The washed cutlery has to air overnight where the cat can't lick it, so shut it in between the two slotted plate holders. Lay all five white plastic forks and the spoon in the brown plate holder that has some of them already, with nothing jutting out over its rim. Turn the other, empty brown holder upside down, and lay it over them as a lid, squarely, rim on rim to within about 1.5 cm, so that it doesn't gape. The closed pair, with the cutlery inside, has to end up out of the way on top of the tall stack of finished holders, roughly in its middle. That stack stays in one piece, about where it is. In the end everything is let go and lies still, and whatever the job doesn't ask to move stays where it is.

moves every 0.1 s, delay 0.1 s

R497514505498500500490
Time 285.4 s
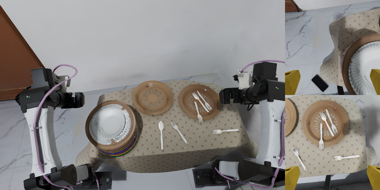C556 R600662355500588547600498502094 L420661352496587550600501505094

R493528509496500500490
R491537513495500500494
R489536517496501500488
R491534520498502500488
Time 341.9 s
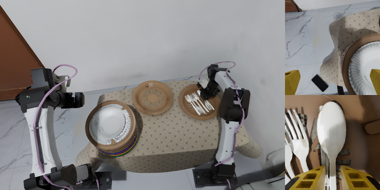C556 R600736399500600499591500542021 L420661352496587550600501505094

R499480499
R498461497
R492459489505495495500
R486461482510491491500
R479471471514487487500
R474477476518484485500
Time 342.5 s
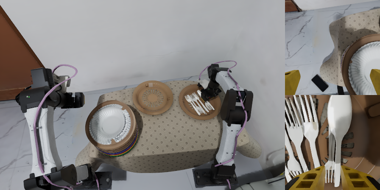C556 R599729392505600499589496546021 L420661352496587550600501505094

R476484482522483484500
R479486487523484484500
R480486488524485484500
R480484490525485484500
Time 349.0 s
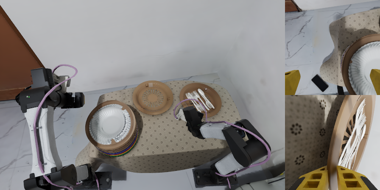C556 R579731371531562572525421556010 L420661352496587550600501505094

R501485496519501490491
R501479500522501490492
R500475502524501490492
R500459502524501490493
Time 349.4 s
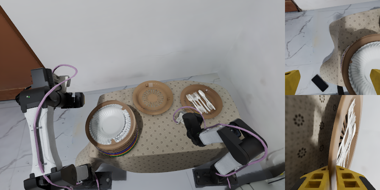C556 R579730368536548580517412544007 L420661352496587550600501505094

R499443503524502491494
R499444505521502495495
R500452506518503498495
R502468503513504499495
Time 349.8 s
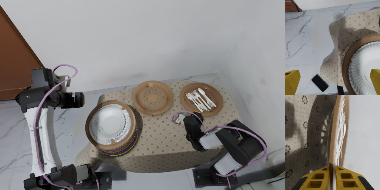C556 R579722368536533587509406532005 L420661352496587550600501505094

R503480501509504499495
R502482501508503500495
R501482501508503501495
R501484501508503501495
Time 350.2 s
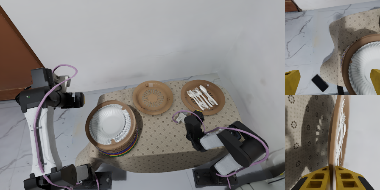C556 R579720369538530588507405529005 L420661352496587550600501505094

R500487501507502502495
R500491501505501502495
R500496501
hold
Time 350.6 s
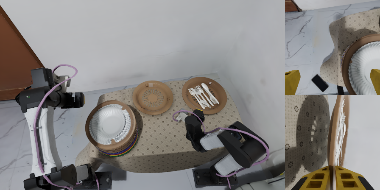C556 R579716369540525588509403523005 L420661352496587550600501505094

hold
hold
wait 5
R482487496498492499495
R465472493498485499495
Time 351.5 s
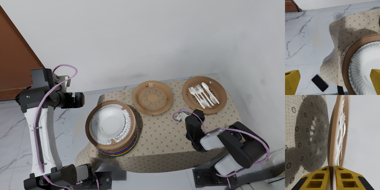C556 R579715369539524589509403522005 L420661352496587550600501505094

R451459490498479499495
R447457491496477498495
R447462491493477495495
R447467490492476493495
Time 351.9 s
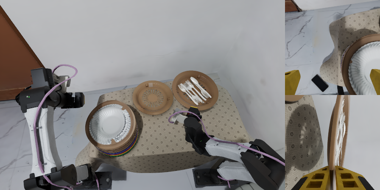C556 R565700366519521596509402520005 L420661352496587550600501505094

R445470487492475493495
R444471485492475493495
R448475485494477494495
R453478485495479495495
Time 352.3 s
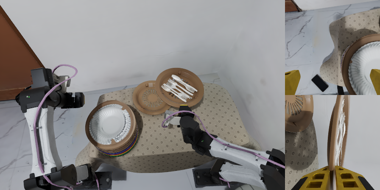C556 R547689361495524597500403525005 L420661352496587550600501505094

R458481485496481495495
R457482484497480496495
R456480483498479498495
R461483485498482499495
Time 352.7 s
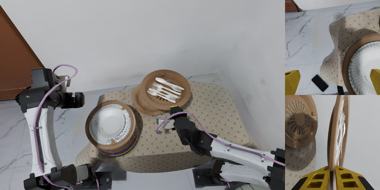C556 R536684356479528594492404527005 L420661352496587550600501505094

R460484484498481499495
R458485483498480499495
R460488484499481499495
R457490481499480499495
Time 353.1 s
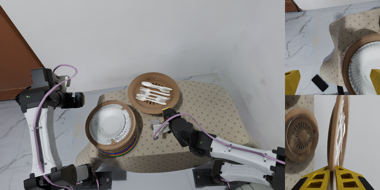C556 R525681351462530588486405527005 L420661352496587550600501505094

R456491479499479499495
R457490480499480500495
R456489479499480501495
R455489478499480501496
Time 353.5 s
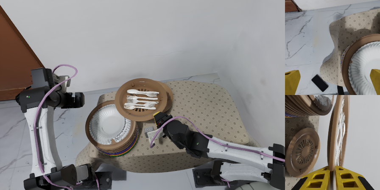C556 R513681344445533577478406525005 L420661352496587550600501505094

R456489479500481501496
R455488477500480502496
R454486476500479503496
R456484478500480504495
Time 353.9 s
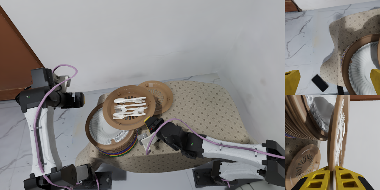C556 R502682337433537565471407523005 L420661352496587550600501505094

R458486480500481504496
R462489482500483504495
R467491484500485503496
R473491487500488503496
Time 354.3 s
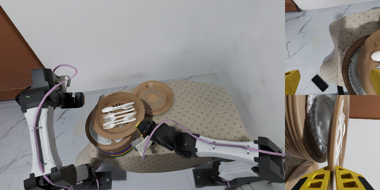C556 R492683331425539553467408520005 L420661352496587550600501505094

R480491491500491503496
R485493495500494503496
R487495497500496503496
R488496498500497503496
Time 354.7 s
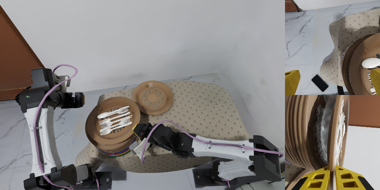C556 R489686329422541547464409520005 L420661352496587550600501505094

R489497498500498502496
R490498498500498502496
R491500498
R491499498
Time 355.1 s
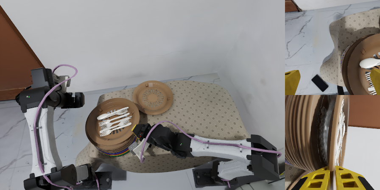C556 R488687328422542546463409520005 L420661352496587550600501505094

R492498498
R493498498
R493498498
R494499498
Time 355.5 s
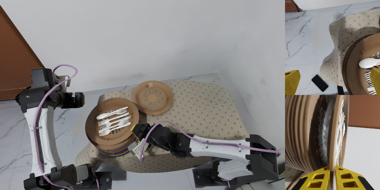C556 R488687329422541546464409520005 L420661352496587550600501505094

R494499498
R495499498
R496498498
R497497499
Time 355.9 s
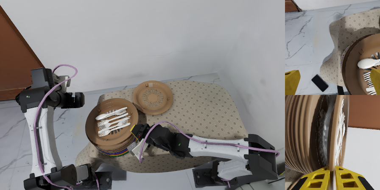C556 R487687328421541546464409519005 L420661352496587550600501505094

R498498499
R499498500
hold
hold
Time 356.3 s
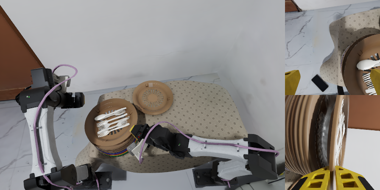C556 R486687328420540545464409519005 L420661352496587550600501505094

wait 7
R499503499
R498507498
R497504499499500500516
R497500500499500500516
R498502501499500499513
R499506501
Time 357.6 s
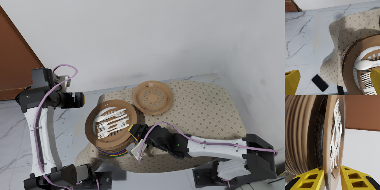C556 R485687328420539545465408519019 L420661352496587550600501505094

R501512500
R502515500
R502515500
R503516499
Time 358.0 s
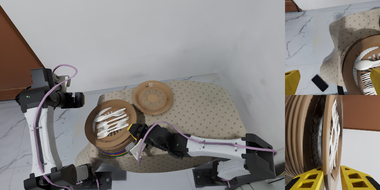C556 R484686328419538545466408518020 L420661352496587550600501505094

R504517499499501497500
R504517499498501497500
R505518499498501496500
R505519498498500495500
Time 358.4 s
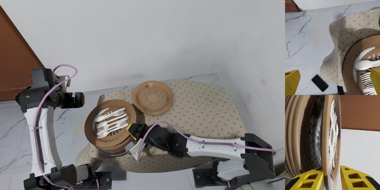C556 R484685328419537545468407518020 L420661352496587550600501505094

R506519498498500495500
R505517498498500496500
R504513499499500497500
R502506500
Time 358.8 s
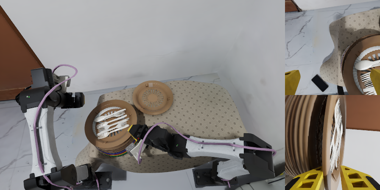C556 R485689328420540545465408519020 L420661352496587550600501505094

hold
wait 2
R503501498
R506502497
R511503494500500500508
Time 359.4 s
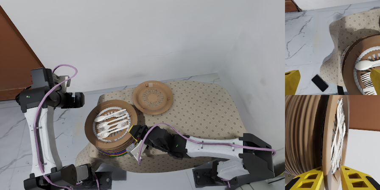C556 R485691328420541544464409519020 L420661352496587550600501505094

R514500491500500500508
R521502486499500499507
R526504484
R535504485499501498500
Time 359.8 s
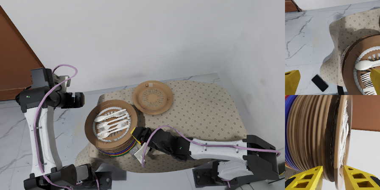C556 R489692325420541544464409519029 L420661352496587550600501505094

R542505489499502498500
R535505493499503498500
R536507500498504497500
R539510507498504496500
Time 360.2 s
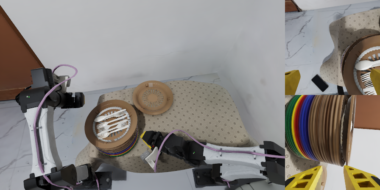C556 R500693321420541544464409520029 L420661352496587550600501505094

R544513509497504495500
R546514511497504495500
R543515509498502495500
R541517508498501494500
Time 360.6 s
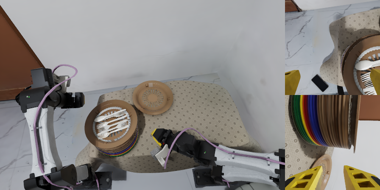C556 R512694325423542548465409524029 L420661352496587550600501505094

R538520512497501494500
R534521516497501494500
R531522518497500494500
R526523520496501493500
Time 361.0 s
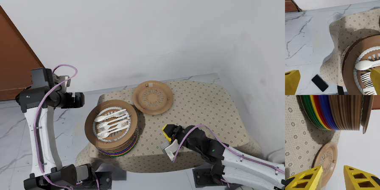C556 R526699333429546553464411529029 L420661352496587550600501505094

R522522523496502494500
R518521524496503494500
R515521528496503495500
R512518531497503496500
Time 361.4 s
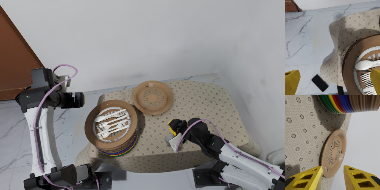C556 R534707342437554556461416537029 L420661352496587550600501505094

R509512534499503497500
R506506537501503498500
R504501541502504499500
R504499543503504499500
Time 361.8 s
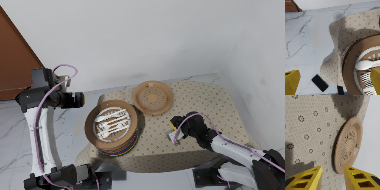C556 R539718352445563555458422547029 L420661352496587550600501505094

R504501543503505499500
R504503541502505499500
R503503537502504499500
R502500531502503499500
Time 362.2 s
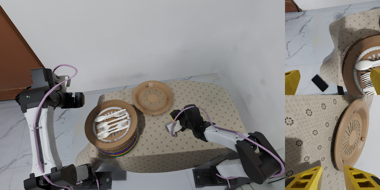C556 R541723363451566557459425552029 L420661352496587550600501505094

R499499525503502499500
R496499521504501499500
R496500519503500499500
R496500517503500500500
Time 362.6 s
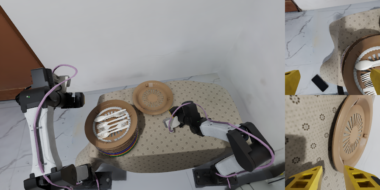C556 R540726369453566558460425553029 L420661352496587550600501505094

R495498516503499500500
R496497515504499500500
R496497514503500500500
R496498513503500500500
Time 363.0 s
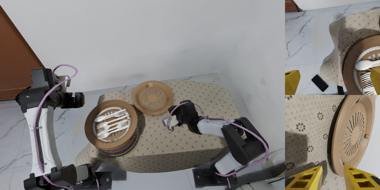C556 R539728372453566559460425553029 L420661352496587550600501505094

R496497512
R498496510
R499494509
R499494508
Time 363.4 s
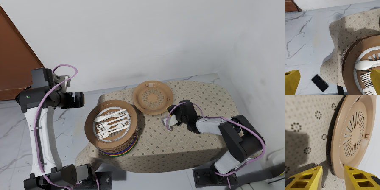C556 R538729373453566559460425552029 L420661352496587550600501505094

R499494507
R499495507
R500496505
R500499502
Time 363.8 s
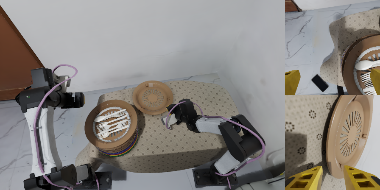C556 R538727375453564560461423551029 L420661352496587550600501505094

hold
R501502500
R501502499
R501501499
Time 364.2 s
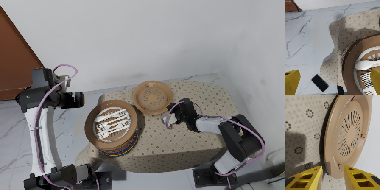C556 R537727375453564561460423550029 L420661352496587550600501505094

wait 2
R500508502
R500516505
R500514505
R497509508
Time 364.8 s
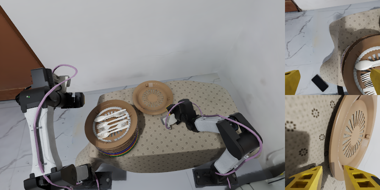C556 R538731375454566559459425552029 L420661352496587550600501505094

R493501512503499502500
R493499511504499502500
R492498511503499502500
R492497509503499502500
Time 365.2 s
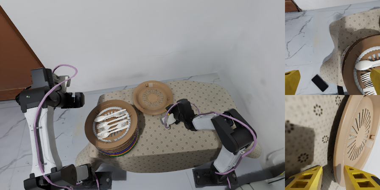C556 R537734377454567559459425552029 L420661352496587550600501505094

R491496510502499502500
R491497510
R491498509
R491500507
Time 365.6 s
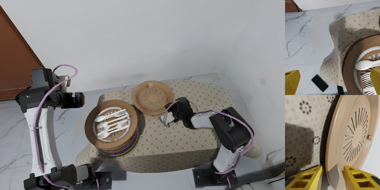C556 R535733381454565560459424551029 L420661352496587550600501505094

R493501505
R495501502
R497500500
R497500499
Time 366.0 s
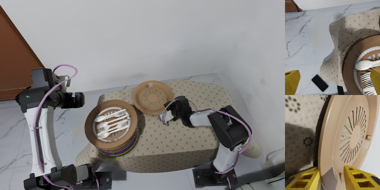C556 R534733383454565560460424551029 L420661352496587550600501505094

R497500499
R497500499
R497500499
R497500499
R498500499
R498500500
R498500500
hold
R498499500
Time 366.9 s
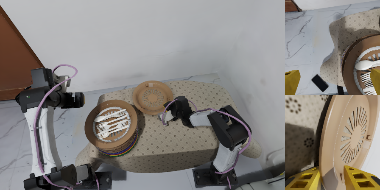C556 R534734382454565560460424551029 L420661352496587550600501505094

R499498500
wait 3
R500499500501500500471
R500499500501500500471
R500499500501500500488
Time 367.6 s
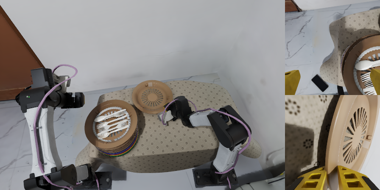C556 R534732383453563561461423550012 L420661352496587550600501505094

R503507495497500498490
R504511493495501497491
R504511492495501497491
R504511492495501497491
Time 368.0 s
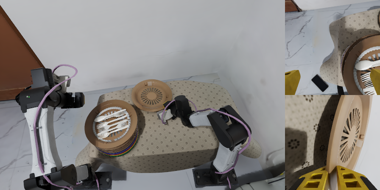C556 R533730385451560563462420547009 L420661352496587550600501505094

R504504491502500502491
R503497491509500507491
R503491489515500512491
R500482492520500515491
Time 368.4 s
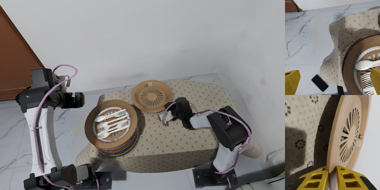C556 R534731382450557565464418544009 L420661352496587550600501505094

R496465496522500517492
R494452498524500518493
R491432497524500517493
R489413497525500517494
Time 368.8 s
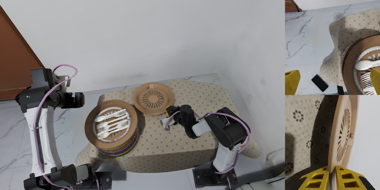C556 R535729378446545571473411536007 L420661352496587550600501505094

R490418502523500515494
R492411502523501515495
R495415498521502514495
R495408493521502514495
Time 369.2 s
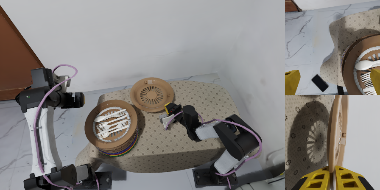C556 R532713376441530575482405524005 L420661352496587550600501505094

R497423496519502512495
R499425496518502512495
R499425496517503512495
R497410493520503514495
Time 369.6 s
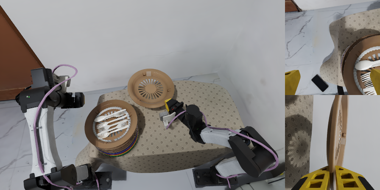C556 R530697372439519577489402515005 L420661352496587550600501505094

R497414496520502514495
R498409496521503515495
R500410495520504514495
R500425495517503512495
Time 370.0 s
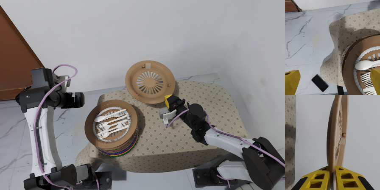C556 R528681370439508579495400506005 L420661352496587550600501505094

R503435498503502530495
R505452500488500547495
R505462501475498560495
R504460500470497568495
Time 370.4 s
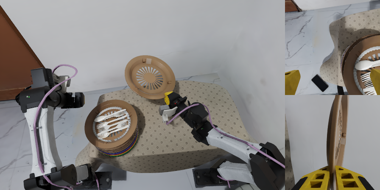C556 R528674369439503579516402516005 L420661352496587550600501505094

R504459500468497573495
R504458500467497575495
R504456500467497576495
R504456500467497577495
